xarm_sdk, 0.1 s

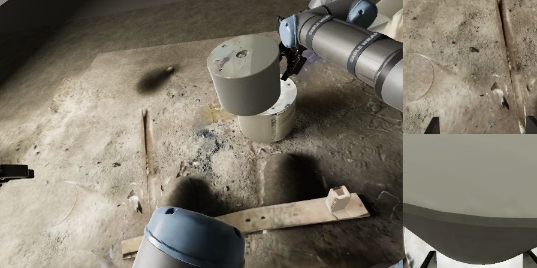R 678 -253 263, 2 54 -84, 100 -4 0, 88. L 369 525 442, 47 2 -88, -1 -100 -3, 88. Camera -2 0 848, 65 9 -76, -15 -96 -24
right.set_servo_cartesian([677.7, -252.6, 262.9, -179.8, -32.8, 87.5])
right.set_gripper_position(850)
left.set_servo_cartesian([369.0, 525.0, 442.2, -178.2, -28.2, -1.6])
left.set_gripper_position(850)

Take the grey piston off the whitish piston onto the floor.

right.set_servo_cartesian([676.7, -262.9, 276.1, -179.4, -32.4, 86.9])
